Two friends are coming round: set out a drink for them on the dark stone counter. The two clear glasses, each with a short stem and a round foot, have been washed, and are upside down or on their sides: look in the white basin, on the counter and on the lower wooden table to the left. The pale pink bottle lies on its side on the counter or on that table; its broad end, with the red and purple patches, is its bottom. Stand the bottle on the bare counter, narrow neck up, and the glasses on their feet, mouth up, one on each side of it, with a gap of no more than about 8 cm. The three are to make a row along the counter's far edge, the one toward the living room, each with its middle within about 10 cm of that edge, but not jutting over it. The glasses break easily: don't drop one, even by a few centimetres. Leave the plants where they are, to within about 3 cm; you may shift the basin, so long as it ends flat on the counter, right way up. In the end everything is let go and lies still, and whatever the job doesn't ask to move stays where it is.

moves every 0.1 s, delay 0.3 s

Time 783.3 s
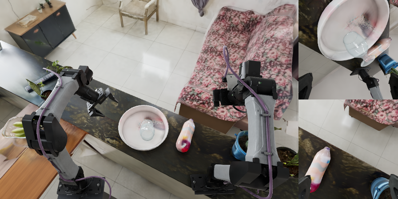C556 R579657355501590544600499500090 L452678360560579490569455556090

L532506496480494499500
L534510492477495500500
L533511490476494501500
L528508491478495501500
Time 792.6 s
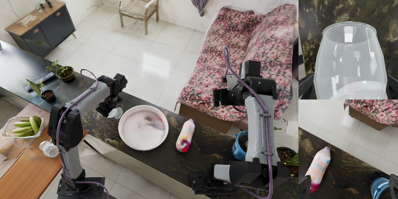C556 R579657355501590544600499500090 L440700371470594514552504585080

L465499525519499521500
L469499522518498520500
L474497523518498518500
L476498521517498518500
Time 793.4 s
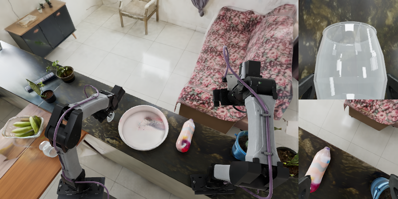C556 R579657355501590544600499500090 L427711376448580531550500587080

L488501509505499511500
L487503507503499511500
L488504507503499511500
L488502507503499511500
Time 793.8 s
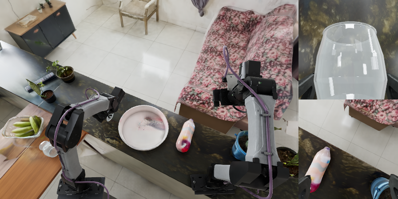C556 R579657355501590544600499500090 L425712377444575535550496587080

L488499507503499510500
L488496507503499510500
L488495507503499510500
L489495507503499510500
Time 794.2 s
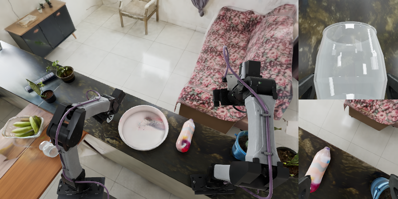C556 R579657355501590544600499500090 L425715377444575535550497587080

L489495507503499510500
L490494506503499509500
L492492506503499508500
L494491506503500506500
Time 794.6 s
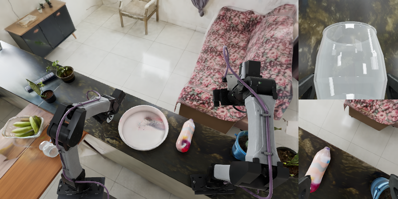C556 R579657355501590544600499500090 L425715377443574535550497587080

L496493505503500504500
L498495504
L499497502
L500498501
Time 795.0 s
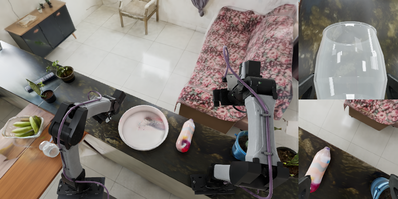C556 R579657355501590544600499500090 L423715378438570535549500587080

hold
hold
L501503501
L501507501
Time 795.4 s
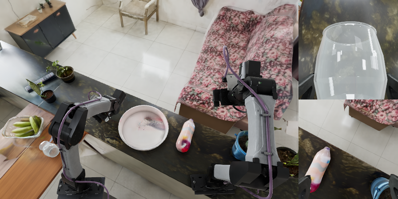C556 R579657355501590544600499500090 L422714379437569536549499587080

L501507501
L500510500
L499512498
L499513497498501499500
L498514496
L497515494497501500500
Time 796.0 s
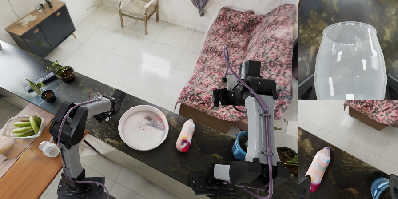C556 R579657355501590544600499500090 L422715380437568537549498587080

L497514493497500500500
L497513493496500500500
L497511493497500500500
L497510493497500500500
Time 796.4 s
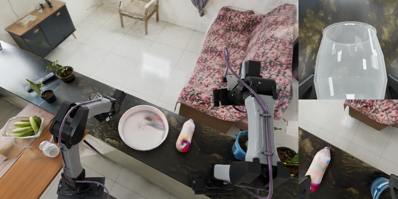C556 R579657355501590544600499500090 L423716381438568539550496586080

L497509493497500500500
L497509493496500500500
L497508493497500500500
L499506495
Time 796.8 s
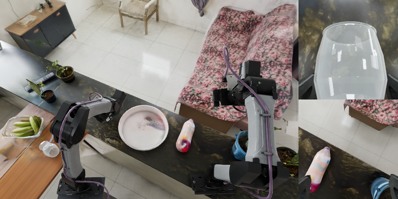C556 R579657355501590544600499500090 L423717381438568539550497586080

L500504497
L501503498
L501503498
L501503498
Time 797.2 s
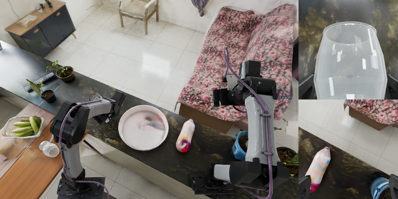C556 R579657355501590544600499500090 L422718379437568538550499586080

L501503498
L501503498
L501503498
L501503498
L501503498
L501503498
L501503498
L501503498498500499514
L501503498498500499510
L501501499499500499507
L500497502
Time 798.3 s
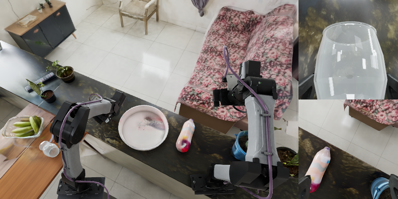C556 R579657355501590544600499500090 L422718379437568538550498586080

L499496503
L499496503
L500497502498500497500
L501498501495500492500
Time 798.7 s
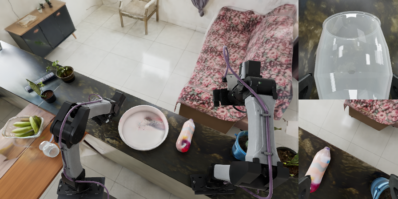C556 R579657355501590544600499500090 L422720378439571536551499586089

L502498501492500486500
L504497501490500481500
L506495501488501478500
L508493500488502476500
L510492500488503475500
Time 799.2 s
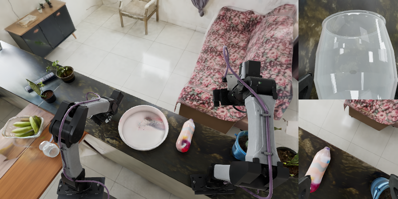C556 R579657355501590544600499500090 L421721378442575532549501587089

L511492499488503474500
L511492500488503474500
L511493500488503474500
L511496499488503474500
